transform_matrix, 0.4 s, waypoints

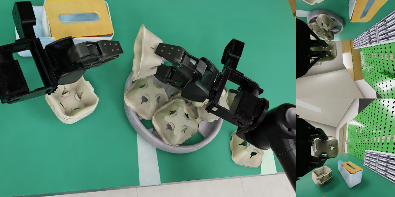R 528 -88 261, 52 85 -8, 4 -11 -99, 61. L 541 2 256, 35 -94 -6, -10 -10 99, 14. Camera 149 203 887, 39 -35 -85, -13 -93 33
right matrix: 0.853 0.038 0.521 0.528 -0.514 -0.112 0.850 -0.088 0.091 -0.993 -0.076 0.261; gripper: 0.061
left matrix: 0.932 -0.104 0.348 0.541 0.339 -0.100 -0.936 0.002 0.132 0.990 -0.058 0.256; gripper: 0.014

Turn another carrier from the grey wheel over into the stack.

right matrix: 0.801 0.006 0.598 0.516 -0.598 0.001 0.801 -0.074 0.005 -1.000 0.004 0.261; gripper: 0.047
left matrix: 0.919 -0.008 0.395 0.541 0.395 0.002 -0.919 -0.003 0.006 1.000 0.005 0.264
